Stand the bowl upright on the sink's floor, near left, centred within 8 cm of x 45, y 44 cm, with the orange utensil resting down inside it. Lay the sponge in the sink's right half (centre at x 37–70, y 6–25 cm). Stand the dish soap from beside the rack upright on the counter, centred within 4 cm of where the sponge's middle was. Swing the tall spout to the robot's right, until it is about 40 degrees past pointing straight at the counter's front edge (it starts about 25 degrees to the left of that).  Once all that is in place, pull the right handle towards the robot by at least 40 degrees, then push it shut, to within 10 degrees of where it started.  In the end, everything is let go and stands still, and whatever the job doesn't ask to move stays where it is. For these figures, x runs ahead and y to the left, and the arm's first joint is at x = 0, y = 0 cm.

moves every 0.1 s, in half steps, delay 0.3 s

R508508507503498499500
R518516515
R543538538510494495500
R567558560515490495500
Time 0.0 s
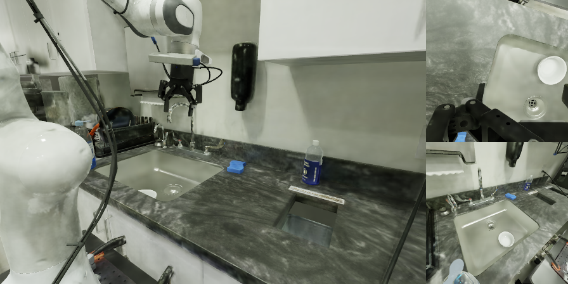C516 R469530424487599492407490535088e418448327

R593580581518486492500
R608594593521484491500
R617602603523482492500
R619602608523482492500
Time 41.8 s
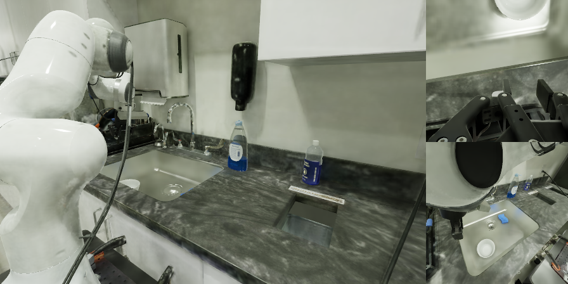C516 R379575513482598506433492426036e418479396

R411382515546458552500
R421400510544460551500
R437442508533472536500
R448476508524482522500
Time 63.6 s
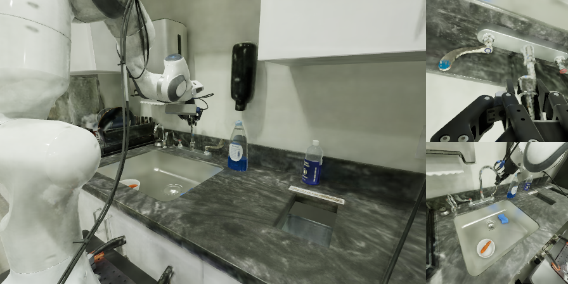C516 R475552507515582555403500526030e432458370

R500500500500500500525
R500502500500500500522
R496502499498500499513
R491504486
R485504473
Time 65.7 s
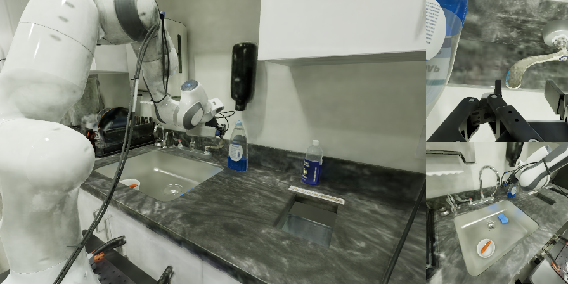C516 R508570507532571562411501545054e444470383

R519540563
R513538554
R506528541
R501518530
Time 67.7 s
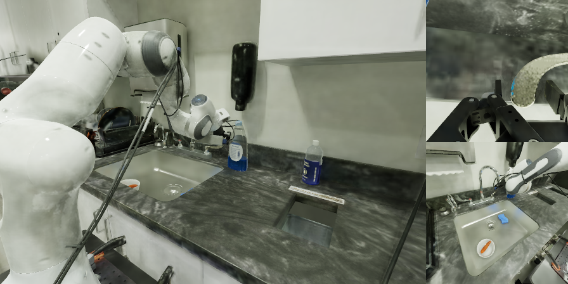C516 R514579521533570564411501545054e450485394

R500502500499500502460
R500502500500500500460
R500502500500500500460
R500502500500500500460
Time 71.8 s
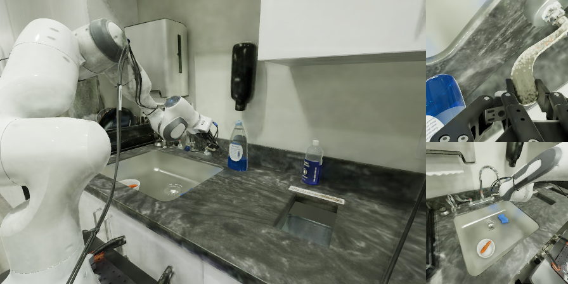C516 R505579506552568552477453585030e416483399

R470504488501502509490e496482488
R470504488501502509490
R470504488501502509490
R470504488501502509490
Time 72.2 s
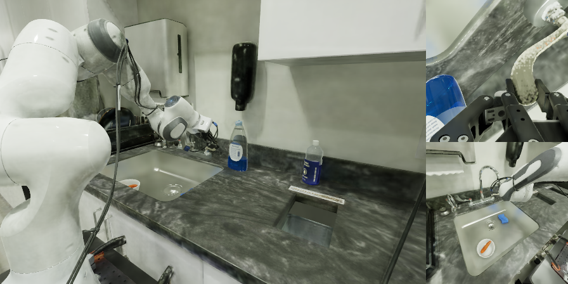C516 R505579506552568552477453585030e416483399

R470504488501502509490
R470504488501500509490
R472504489501500509490
R472504489501500509490
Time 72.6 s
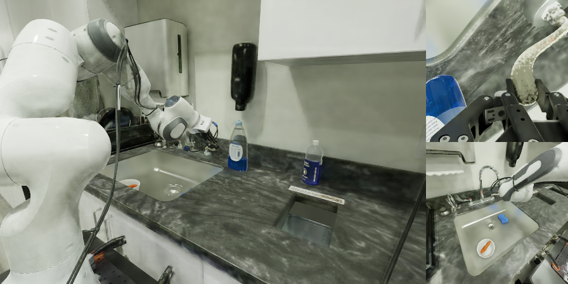C516 R505579505552568552478453585030e416483399

R472504489501500509490
R472504489501500509490
R479504494498494506490
R487504499497490503490
R500504511493480497490
R512504518488472493490
R520504525485466488490
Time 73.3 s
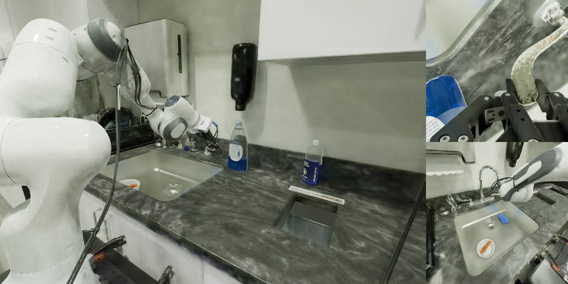C516 R505579505551568552477452585030e417482399

R526504532483462483490
R528504534484460481490
R529504537485460479490
R526504538485462479490
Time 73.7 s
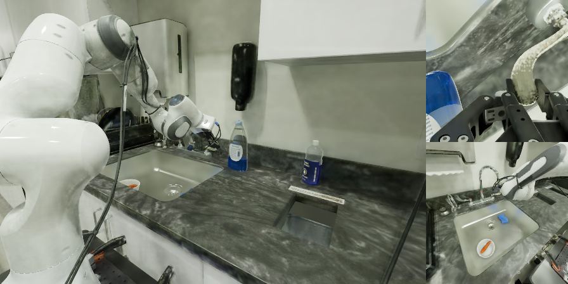C516 R507579507547570554467457584030e425480397

R523504539485462477490
R521504540485462477490
R522504543485462477490
R521504545486460475490
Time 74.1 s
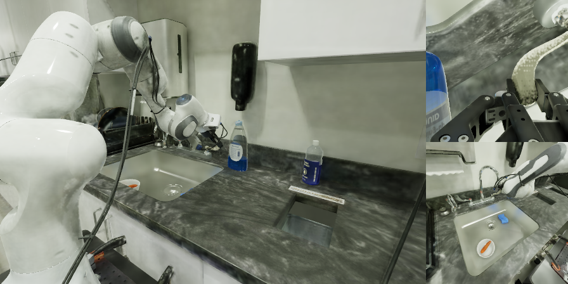C516 R510579510543570557451466580029e433480396

R521504547486460475490
R518504548488462476490
R517504550486460475490
R515504551487460473490
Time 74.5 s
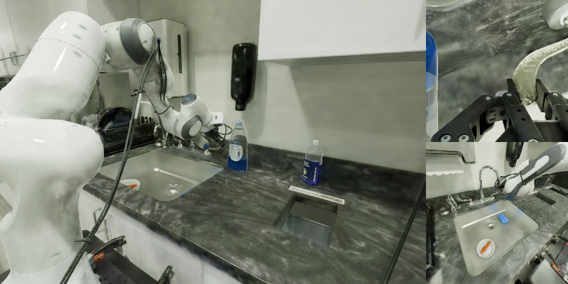C516 R511579513540570559438474574028e438480396

R514504553487458472490
R511506554487458472490
R509506555487458472490
R506506552489462474490
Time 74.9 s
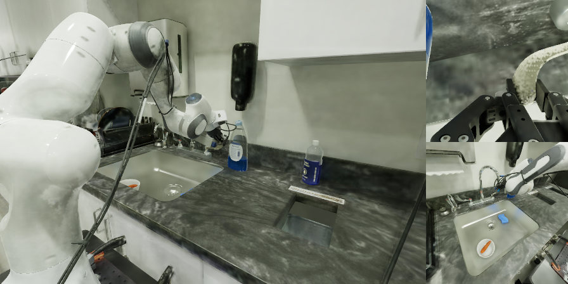C516 R513579516537571560426483565029e443482395

R505506549490464477490
R501506541495472481490
R500508534497480486490
R499508530498486489490
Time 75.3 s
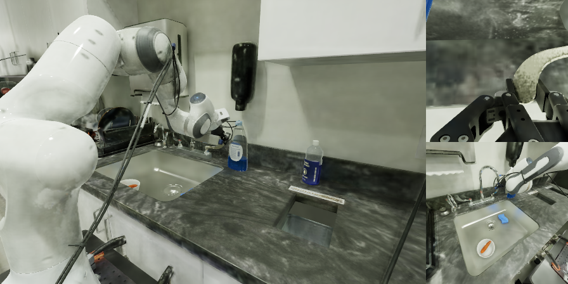C516 R514579520534571562416494553030e447483395

R499508525499488491490
R499508525499488491490
R499508525499490491490
R500508523499490491490
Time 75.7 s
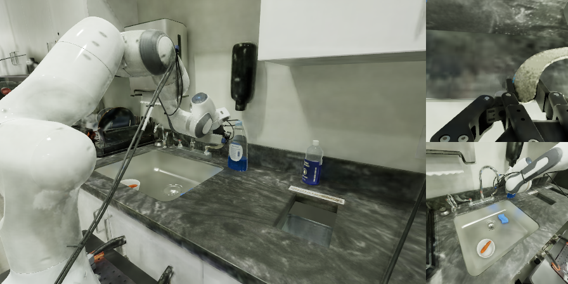C516 R514578521533571563413498548030e449484395

R500508523499490491490
R500508523498490493490
R500508523498490493490
R500508523498490493490
R500508523498490493490
R500508523498490493490
R498508521500492494490
R497508518500494496490
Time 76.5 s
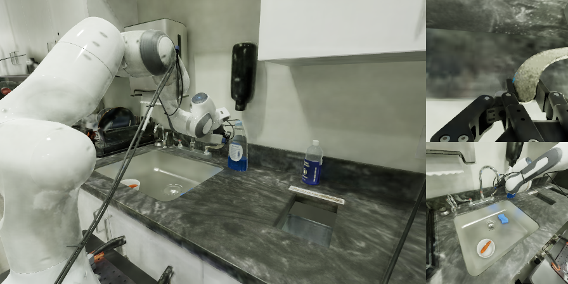C516 R515578522533571563412499547030e449485395

R497508518500496496490
R497508518500496496490
R497508518500496496490
R497508518500496496490
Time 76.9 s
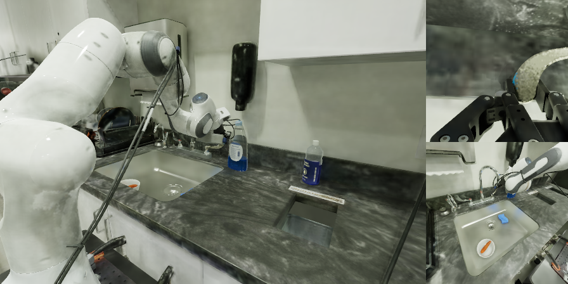C516 R515578522533570563411500546030e449485395

R497508518500496496490
R497508518500496496490
R497508518500496496490
R497508518500496496490
R497508518500496496490
R499504508501498498529
R502500501500500500529
R502500501500500500529
R508502497500502500521
R514504491500502500512
R520506486
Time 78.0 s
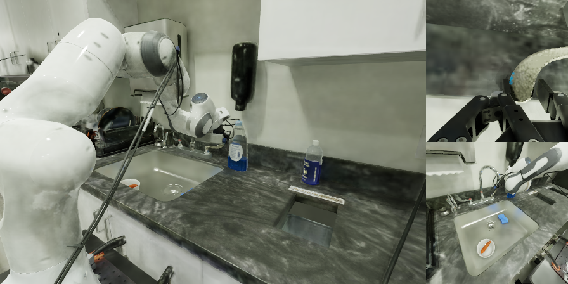C516 R513578523532570564411500545046e449485395

R522500476
R518492470
R512480458
R506470446
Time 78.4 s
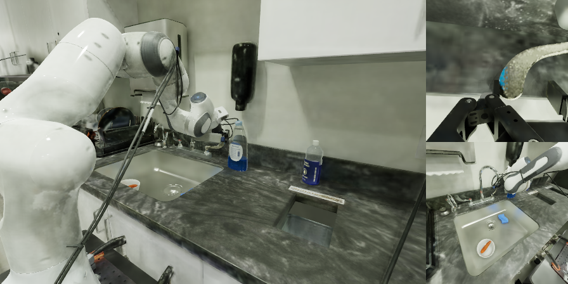C516 R512578524531570564410499544058e449485395

R490468425493504502500
R478470406488502504500
R461478384482498508500
R447484366477496510500
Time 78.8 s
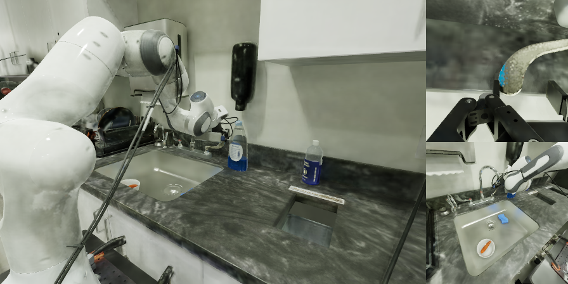C516 R511575523531570564410500544058e448482393

R444482352469498514511
R445478344466500515511
R447470342465502514523
R450466346465506514514
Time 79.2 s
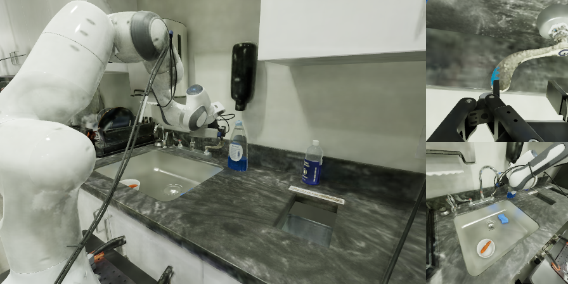C516 R503572514526576560408500540060e444473386

R462472365472508513518
R476478386479510511509
R493492414486512509505
R506502434491512507500
